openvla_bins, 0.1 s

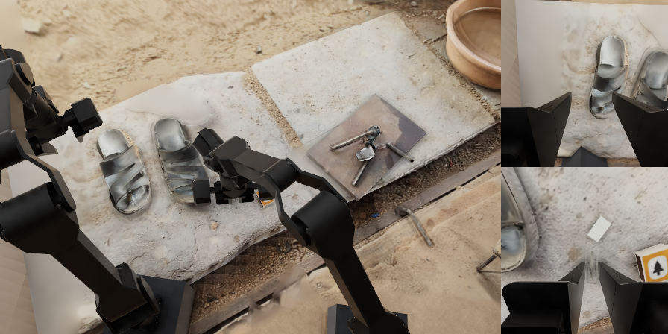R -38 82 944, 0 42 91, 100 -9 4, 16. L -393 -48 810, -4 34 94, 87 -45 20, 50. Camera 905, 0 -42 -91

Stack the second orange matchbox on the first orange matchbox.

129 125 121 128 128 128 46 128 128 128 128 128 128 147
